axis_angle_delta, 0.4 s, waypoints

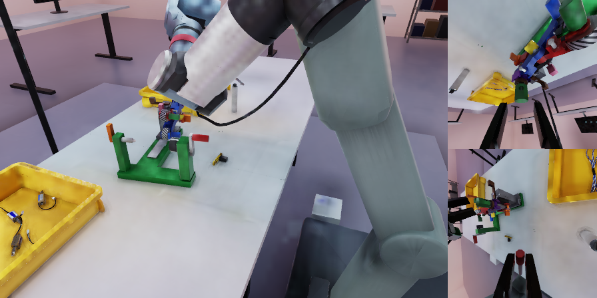R 290 -271 207, 25 57 -79, 1 -81 -58, 13. L 386 -91 219, 39 -28 -88, 64 76 5, 39. Camera -87 676 538, 33 -77 -54, -92 -39 -1

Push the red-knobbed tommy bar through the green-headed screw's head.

right position: 12.8 5.7 -1.5; rotation: 0.55 0.54 -0.64 21.8; gripper: 0.0
left position: 0.0 0.0 0.0; rotation: -0.10 -0.42 -0.90 0.1; gripper: 3.9
